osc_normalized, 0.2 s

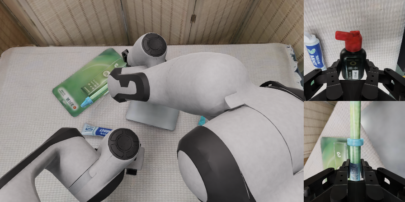R 634 81 114, 34 32 -88, -64 -61 -47, 19. L 264 146 109, 3 34 -94, -99 11 1, 45. Camera 152 -39 863, 41 4 -91, 2 -100 -3

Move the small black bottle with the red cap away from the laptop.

[-0.003, -0.005, 0.003, -0.003, 0.001, -0.002, 1.00, -0.001, -0.002, -0.001, 0.000, 0.000, 0.000, 0.88]
